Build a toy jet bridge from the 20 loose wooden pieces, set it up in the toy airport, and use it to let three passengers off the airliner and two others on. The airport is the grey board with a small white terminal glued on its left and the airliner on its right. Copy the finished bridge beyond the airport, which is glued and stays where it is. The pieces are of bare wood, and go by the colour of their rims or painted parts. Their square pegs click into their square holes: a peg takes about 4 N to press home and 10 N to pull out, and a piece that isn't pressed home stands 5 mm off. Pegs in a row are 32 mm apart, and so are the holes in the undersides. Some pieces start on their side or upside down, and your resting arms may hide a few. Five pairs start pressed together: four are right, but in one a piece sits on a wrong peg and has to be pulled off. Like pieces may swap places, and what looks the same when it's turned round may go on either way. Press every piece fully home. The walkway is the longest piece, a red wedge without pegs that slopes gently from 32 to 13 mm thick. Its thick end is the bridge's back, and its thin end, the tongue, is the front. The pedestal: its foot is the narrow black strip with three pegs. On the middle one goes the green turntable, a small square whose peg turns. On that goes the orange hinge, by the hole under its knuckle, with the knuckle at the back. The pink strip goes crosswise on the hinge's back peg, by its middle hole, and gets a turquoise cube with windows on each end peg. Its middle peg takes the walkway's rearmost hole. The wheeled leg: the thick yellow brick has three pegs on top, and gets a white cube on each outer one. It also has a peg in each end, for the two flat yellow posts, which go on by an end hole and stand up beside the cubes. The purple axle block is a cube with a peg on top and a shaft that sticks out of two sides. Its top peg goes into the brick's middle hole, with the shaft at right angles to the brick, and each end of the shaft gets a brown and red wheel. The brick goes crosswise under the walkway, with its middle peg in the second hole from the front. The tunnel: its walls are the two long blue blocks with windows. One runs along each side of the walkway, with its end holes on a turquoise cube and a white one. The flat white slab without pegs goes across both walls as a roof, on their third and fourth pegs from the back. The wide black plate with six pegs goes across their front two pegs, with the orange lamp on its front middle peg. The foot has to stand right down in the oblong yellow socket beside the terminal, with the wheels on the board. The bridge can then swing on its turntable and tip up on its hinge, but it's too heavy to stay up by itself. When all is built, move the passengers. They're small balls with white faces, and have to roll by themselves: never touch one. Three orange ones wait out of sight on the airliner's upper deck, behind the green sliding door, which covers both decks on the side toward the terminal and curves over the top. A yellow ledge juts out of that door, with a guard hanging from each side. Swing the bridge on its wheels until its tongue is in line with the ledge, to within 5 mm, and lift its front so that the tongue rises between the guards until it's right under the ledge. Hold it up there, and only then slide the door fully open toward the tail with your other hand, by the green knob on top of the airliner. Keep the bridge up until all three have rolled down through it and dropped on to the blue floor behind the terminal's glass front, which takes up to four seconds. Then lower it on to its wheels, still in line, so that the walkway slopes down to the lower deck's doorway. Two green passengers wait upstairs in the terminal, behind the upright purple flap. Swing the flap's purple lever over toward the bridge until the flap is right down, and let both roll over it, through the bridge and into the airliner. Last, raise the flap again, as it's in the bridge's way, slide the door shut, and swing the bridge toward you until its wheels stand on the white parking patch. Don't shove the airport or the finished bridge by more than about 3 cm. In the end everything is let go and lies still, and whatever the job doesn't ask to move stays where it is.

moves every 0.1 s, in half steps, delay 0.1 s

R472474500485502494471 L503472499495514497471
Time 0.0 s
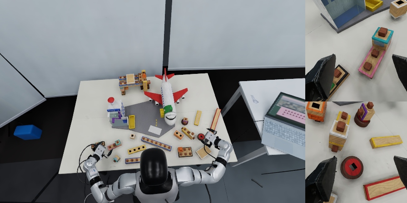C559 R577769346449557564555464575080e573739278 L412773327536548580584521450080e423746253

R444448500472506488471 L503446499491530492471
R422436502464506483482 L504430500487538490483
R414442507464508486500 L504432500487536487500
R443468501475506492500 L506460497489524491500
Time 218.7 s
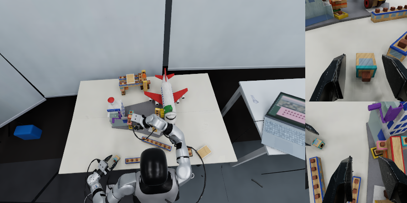C559 R460737348430570511516501599036e524716324 L427780308557526578581500441050e427745243

L517532507
L512520503
L512510500
L509506501
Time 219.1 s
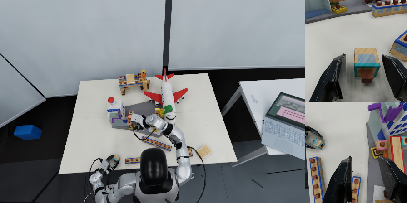C559 R460737348430570511516501599036e524716324 L428784309557527578581499441050e428748245

L509504501
L509504501499504497468
L507504500499502497467
L505502499498502499479
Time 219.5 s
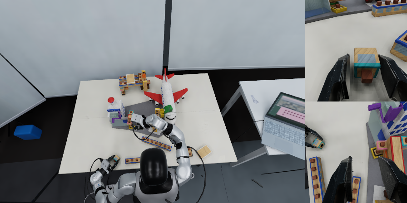C559 R460737348430570511516501599036e524716324 L428784309557527577580499441035e428749246

L505502499498502499488
L505502499498502499488
L503502499500502500488
hold
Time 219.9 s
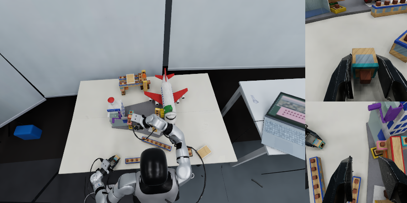C559 R460737348430570511516501599036e524716324 L429784309558527577580499440031e428749246

hold
L501472498497502501490
L501440498
L500438504491514507490
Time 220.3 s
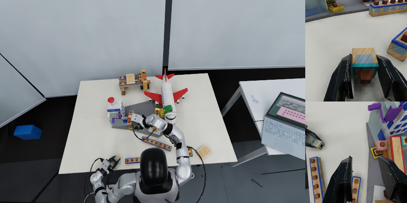C559 R460737348430570511516501599036e524716324 L429783308559529575579497439031e427747245

L498452515491522511490
L496476511484528516490
L496486507482528515490
L494488506480530518490
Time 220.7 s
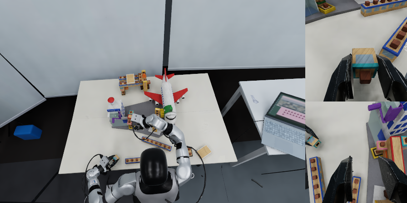C559 R460737348430570511516501599036e524716324 L429777308566540563570496429031e422739245

L494492506480530518490
L492496502478528522490
L488496505479526524490
L483496506478524529490
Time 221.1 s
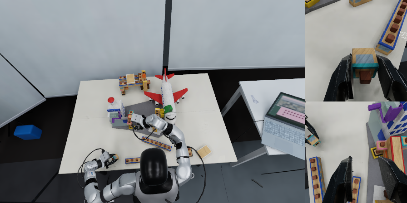C559 R460737348430570511516501599036e524716324 L429776308571555544556492418031e417733251

L483496509478522529490
L482496510480520530490
L481496509481518533490
L478498510482518534490
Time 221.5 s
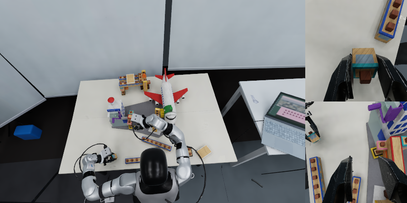C559 R460737348430570511516501599036e524716324 L426776309565572525546489412031e415727258

L475496511483516536490
L474498512485514537490e496464537
L472498511484514539490
L472498511485512540490
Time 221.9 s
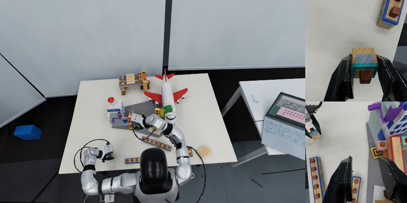C559 R460737348430570511516501599036e524716324 L423776310550586509538488408031e413722263

L473502510485510540490
L474500505486508543490
L474500508488508544490
L475500506490506545490
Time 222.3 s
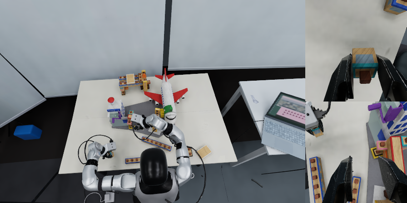C559 R460737348430570511516501599036e524716324 L420777312530595498534488407031e413720268

L476498509491504546490
L481500505494500545490
L483500506498498547490
L485498505499498548490
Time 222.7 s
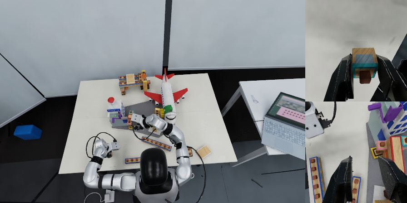C559 R460737348430570511516501599036e524716324 L418778312505599491533490406031e413721272

L488498509502498548490
L488502509504498537490e504502525
L489506507505498524490e502498520
L489510503502498515490
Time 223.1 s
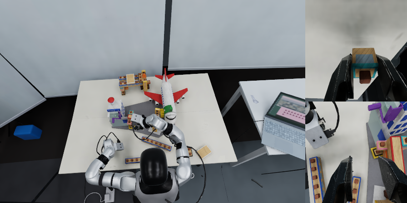C559 R460737348430570511516501599036e524716324 L417779312483598490535496406031e414724276

L491512504503498511490
L494508515507500511490
L494500518507500509490
L495494516508502507490
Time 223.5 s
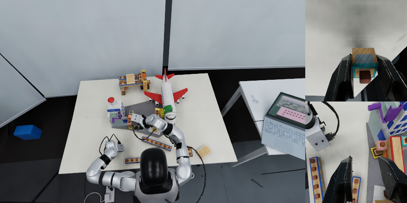C559 R460737348430570511516501599036e524716324 L417782311477597488536497407031e414725277

L495490516507502504490
L494490515507500504490
L494490515507500504490
L494490515508500502490
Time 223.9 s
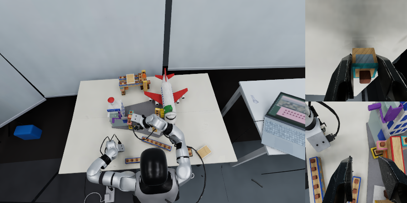C559 R460737348430570511516501599036e524716324 L417783311476596488536498407031e415725277

L496492511
L497494510
L498496503
hold
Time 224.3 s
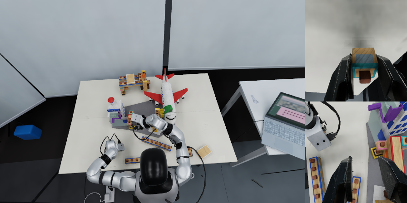C559 R460737348430570511516501599036e524716324 L416782312475596491535500406031e415725278

hold
hold
hold
L500516500
L502532501498500499490
